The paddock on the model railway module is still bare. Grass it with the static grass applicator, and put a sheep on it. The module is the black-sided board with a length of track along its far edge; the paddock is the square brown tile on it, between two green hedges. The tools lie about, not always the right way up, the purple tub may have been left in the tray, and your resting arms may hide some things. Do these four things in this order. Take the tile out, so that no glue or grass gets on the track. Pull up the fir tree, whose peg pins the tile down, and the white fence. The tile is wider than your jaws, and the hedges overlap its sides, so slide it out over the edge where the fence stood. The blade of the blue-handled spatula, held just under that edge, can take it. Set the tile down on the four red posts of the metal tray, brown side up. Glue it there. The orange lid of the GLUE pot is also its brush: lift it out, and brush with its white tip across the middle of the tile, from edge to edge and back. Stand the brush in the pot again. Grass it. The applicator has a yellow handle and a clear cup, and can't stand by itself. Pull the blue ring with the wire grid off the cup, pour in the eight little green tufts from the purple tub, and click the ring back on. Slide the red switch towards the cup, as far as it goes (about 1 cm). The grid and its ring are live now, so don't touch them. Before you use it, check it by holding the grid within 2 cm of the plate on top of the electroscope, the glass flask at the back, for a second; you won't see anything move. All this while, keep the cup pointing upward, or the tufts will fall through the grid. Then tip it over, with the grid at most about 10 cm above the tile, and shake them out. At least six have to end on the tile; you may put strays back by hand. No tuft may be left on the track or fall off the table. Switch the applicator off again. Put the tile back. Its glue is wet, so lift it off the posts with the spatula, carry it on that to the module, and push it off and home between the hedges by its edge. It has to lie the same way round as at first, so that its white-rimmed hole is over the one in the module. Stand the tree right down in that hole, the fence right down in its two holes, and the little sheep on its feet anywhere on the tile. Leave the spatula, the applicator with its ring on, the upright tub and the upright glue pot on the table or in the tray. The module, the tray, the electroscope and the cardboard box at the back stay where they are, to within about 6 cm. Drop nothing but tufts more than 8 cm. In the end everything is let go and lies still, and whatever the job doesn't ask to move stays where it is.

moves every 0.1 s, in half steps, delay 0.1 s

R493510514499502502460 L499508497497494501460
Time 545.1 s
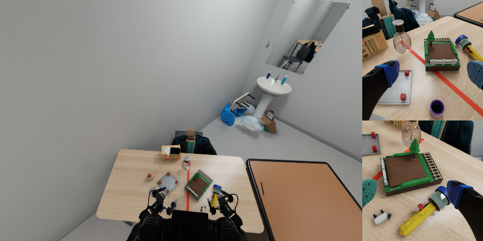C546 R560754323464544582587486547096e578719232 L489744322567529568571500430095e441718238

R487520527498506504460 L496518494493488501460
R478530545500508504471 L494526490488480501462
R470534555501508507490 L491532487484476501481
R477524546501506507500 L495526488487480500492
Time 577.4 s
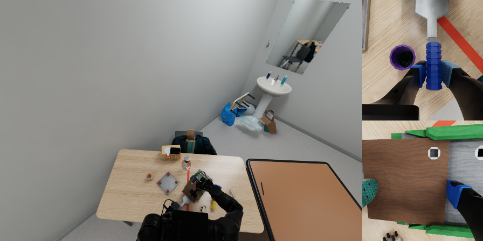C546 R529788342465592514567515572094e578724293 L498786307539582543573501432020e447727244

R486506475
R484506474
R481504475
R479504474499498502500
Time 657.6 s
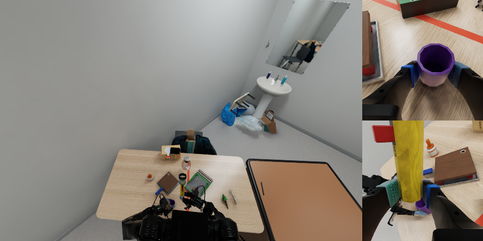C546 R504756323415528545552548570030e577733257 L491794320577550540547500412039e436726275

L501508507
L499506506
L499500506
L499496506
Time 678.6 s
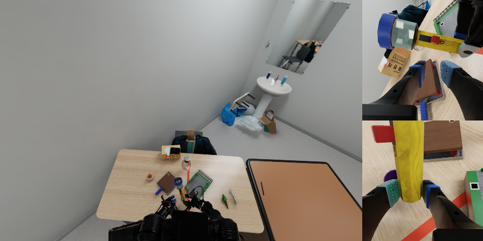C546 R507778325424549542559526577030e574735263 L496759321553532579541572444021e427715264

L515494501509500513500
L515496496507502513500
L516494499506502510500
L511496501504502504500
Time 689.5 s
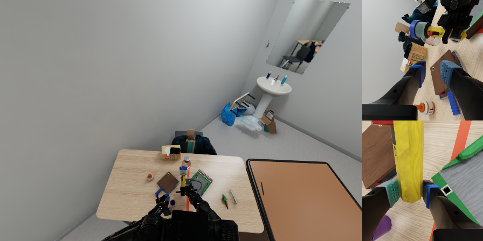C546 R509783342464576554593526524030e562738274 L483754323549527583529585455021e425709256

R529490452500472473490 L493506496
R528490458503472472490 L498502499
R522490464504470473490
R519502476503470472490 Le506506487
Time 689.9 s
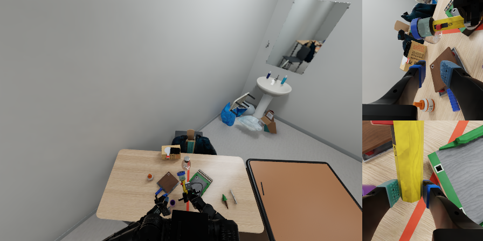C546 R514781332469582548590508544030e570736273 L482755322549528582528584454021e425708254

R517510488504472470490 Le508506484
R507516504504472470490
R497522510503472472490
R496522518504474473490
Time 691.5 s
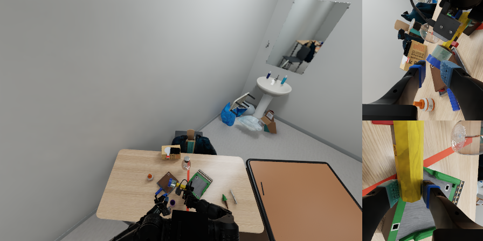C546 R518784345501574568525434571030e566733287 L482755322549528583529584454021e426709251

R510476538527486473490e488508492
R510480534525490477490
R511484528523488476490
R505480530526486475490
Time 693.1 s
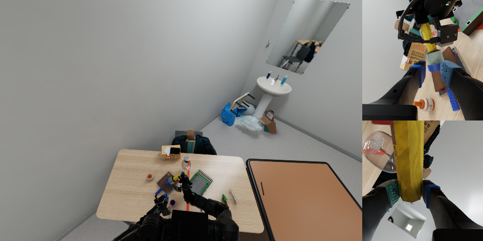C546 R509762365485524596440420511030e563731293 L482755322549528583529584454021e427710250

R476470517513486478490
R479474512510488485490
R483474512511490487490
R485476513510490489490
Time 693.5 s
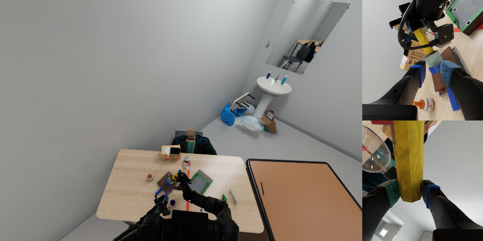C546 R504757367477520595428431497030e562729296 L482755322549528583529584454021e427710250

R486480511507492490490
R488480510509494491490
R489484508507496495490
R489484508505494494490
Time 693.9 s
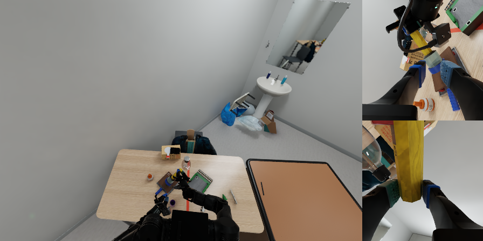C546 R501755368473520594423436491030e562728299 L482755322549528583529584454021e427710250

R490482511506494492490
R493482510507494495490
R496484507507498499490
R497490505
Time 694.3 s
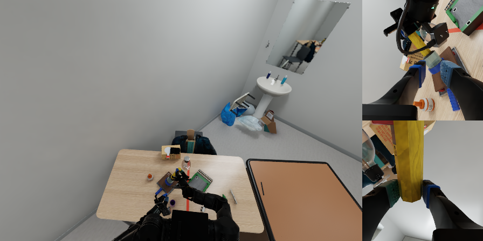C546 R500754368470520593421440487030e562726300 L482755322549528583529584454021e427710250

R499490506
R500490504
R502490505
R502490505
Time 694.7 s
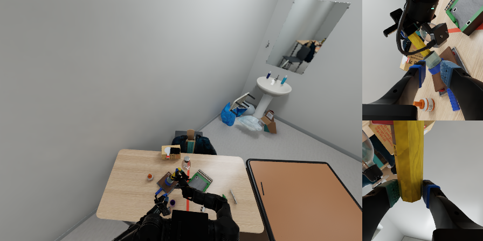C546 R500754369470519593421440487030e561726300 L482755322549528583529584454021e427710250

R500492504
R501496503
hold
hold
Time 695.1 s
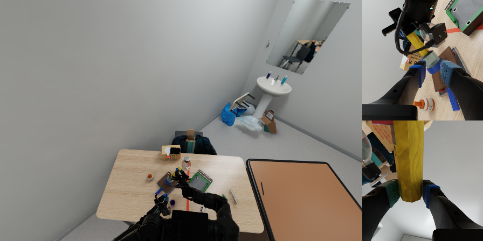C546 R500753369470518594421440486030e562726300 L482755322549528583529584454021e427710250

hold
R508502488 L502502501
R514504476 L503502499498498499500
R498504504497500501490
R480508539
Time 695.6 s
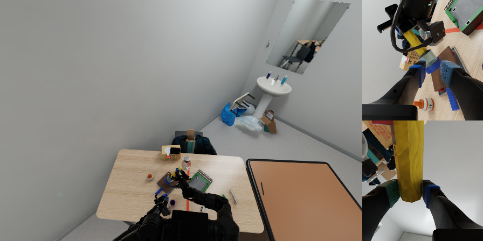C546 R500753368470517594422440485030e562726301 L482755322548529583529584454021e427710250

R475500546
R499490502
R525502454
R537510436
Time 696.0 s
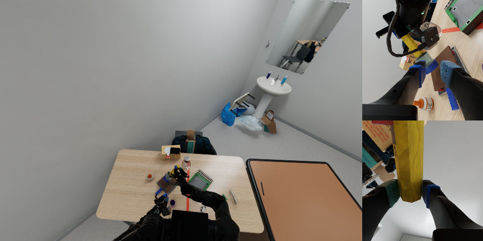C546 R498750370469515594423439484030e559726302 L482755322548529583529584454021e427710250

R512516481
R481508533
R465494561
R494490517
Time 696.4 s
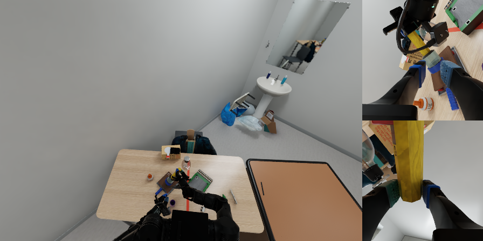C546 R498753372470518594421440486030e562726300 L482755322548529583529584454021e427710250

R522498464
R536510437
R525520454495502497490
R499510497
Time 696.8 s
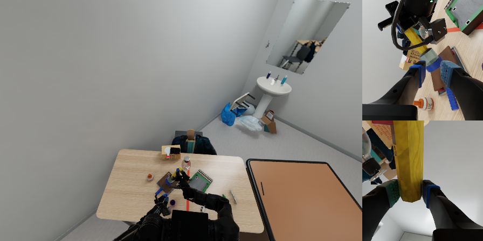C546 R502753365471517594421440486030e563726300 L482755322548529583529584454021e427710250

R483502525
R480494535
R486494533501500503490
R489498526
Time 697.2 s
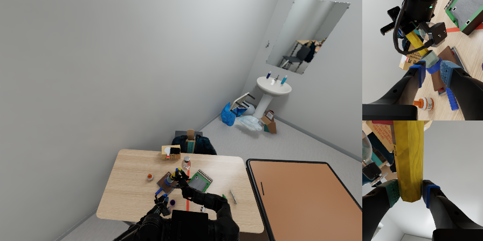C546 R499753370470517594422439486030e561726301 L482755322548529583529584454021e427710250

R494500517
R501500503
R504500491
R509504487
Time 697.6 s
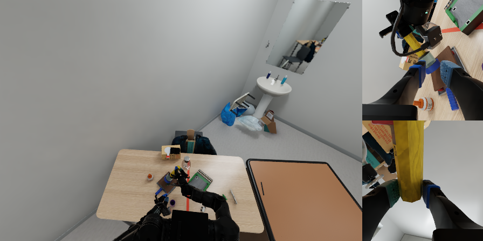C546 R497752371469516594422439485030e560726302 L482755322548529583529584454021e427710250

R513508484
R513512484497502496490
R507510486
R504508493
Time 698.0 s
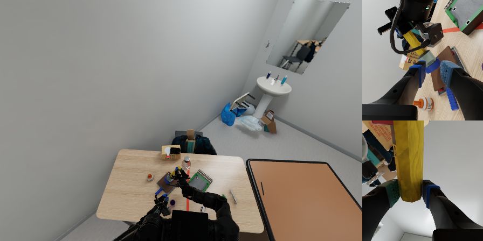C546 R499752369470516594422439486030e561726301 L482755322548529583529584454021e427710250

R503506495
R504506497
R504506497
R502506496
R502506496
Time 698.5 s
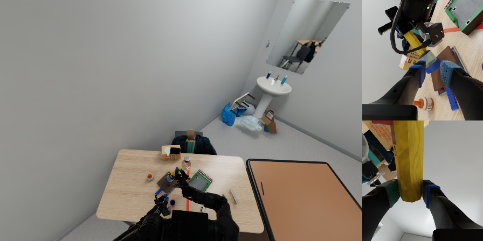C546 R499752369470517594422439486030e561726301 L482755322548529583529584454021e427710250

R501504498
hold
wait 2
R507502499497504505490 L500500500500500500504
R514504498496508513490
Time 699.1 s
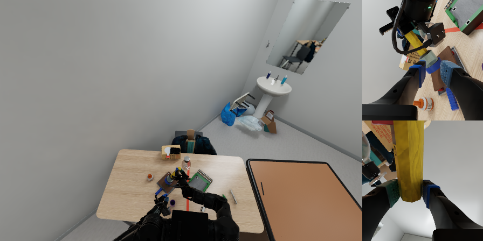C546 R500753369471517594422439487030e562727300 L482755322548529583529584454022e427710250

R522508496492514521490
R530510495492520525490
R534514490490522529490
R538518487489524530490
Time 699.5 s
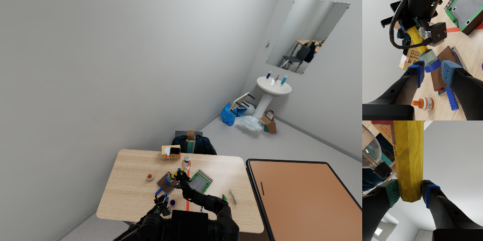C546 R505755368479518596431427499030e562729296 L482755322548529583529584454025e427710250

R536520487487524531490
R534522486485524530490
R526524484485522530490
R522526482485522530490
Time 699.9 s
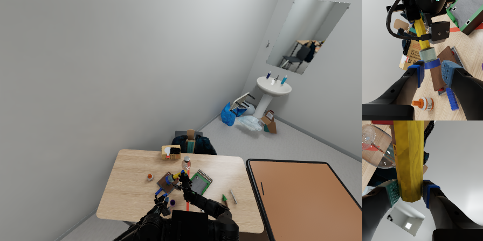C546 R511758365489524597446417514030e563732291 L482755322548529583529584454024e427710250

R519530480483522530490
R520532479481522529490
R517532479480522530490 L504500502499500493500
R519532480480522530490 L508500506498500486500
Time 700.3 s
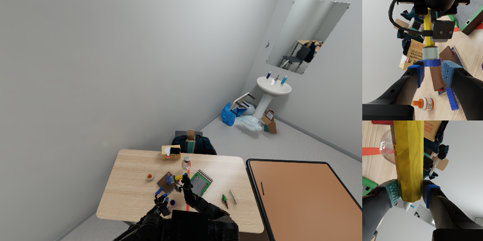C546 R517766361500536593468412534030e562735285 L482755322549528583530583454025e428711250

R514530480483520530490 L513500511496500476500
R512528481485518530490 L512502513495500470500
R508522484488514532490 L514502516495498466500
R508516488492510534490 L516502517494498463500
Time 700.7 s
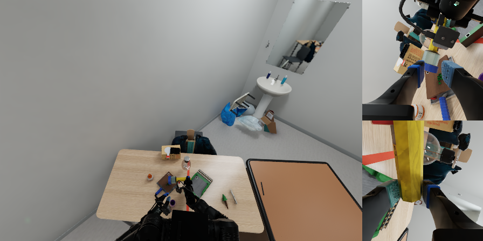C546 R520772357503546589491412546030e562737281 L485755324554522582546573450024e430715250

R500506491499502538490 L516502517495498462500
R496500494503500539490 L515502519495498462500
R494500495504498538490 L515502519494498463500
R493500496504498538490 L517500520495498462500
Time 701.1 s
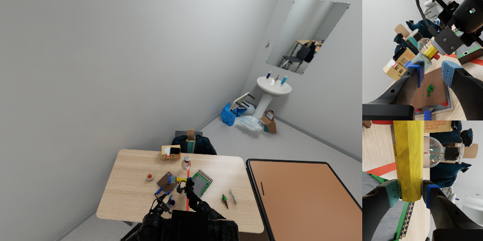C546 R518773356491545589514412546030e563738277 L488755327558511581564556447025e435721251

R493500496505498538490 L518500518493498461500
R495500497505498538490 L516502517493498461500
R494500495505496538490 L516500517495498462500
R494498495505496538490 L516502517495496462500
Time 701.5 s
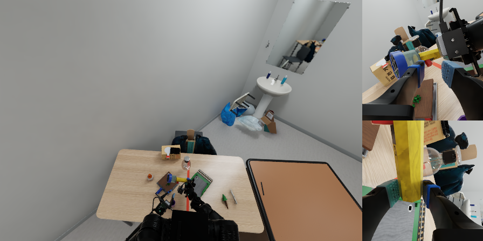C546 R516772355477537590536417544030e565738274 L491756329559499581576533445024e441727252

R491496496504498540490 L518500518493496461500
R488494496504498540490 L518502518493498461500
R490496497505498538490 L518500518493498461500
R490496497505498538490 L515502519492498462500
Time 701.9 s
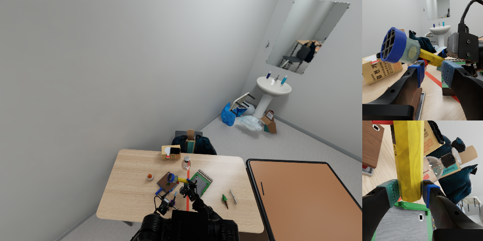C546 R514771354465527590555428543030e564738272 L494756332556488582583508445025e447732254

R493496496505498538490 L516500517494498463500
R493496496506498537490 L513502515496498469500
R496498498504500524490 L511500510498498481500
R493494501503500526490 L507500508498498486500
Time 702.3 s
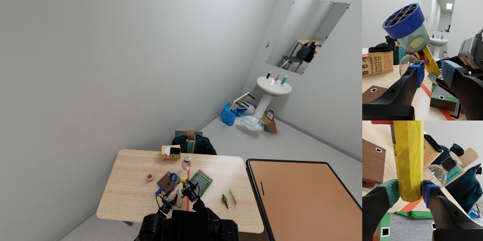C546 R512771353459516590569441542030e561739271 L497756334552481583583489445025e452735257

R490488502504498536490 L505500507497498483500
R488490501505496538490 L504500506498500490500
R492496498505498534490
R494498499503498526490
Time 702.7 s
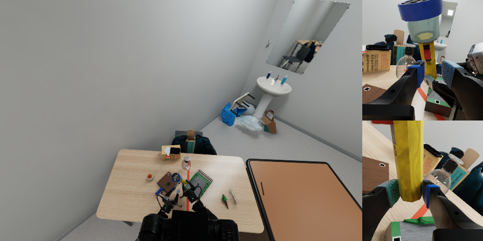C546 R510771351454503589580458543030e558740271 L498756335551478583582483446025e454736257

R494494504503498521490
R499490506504500513490
R499492506504502506490
R500492504
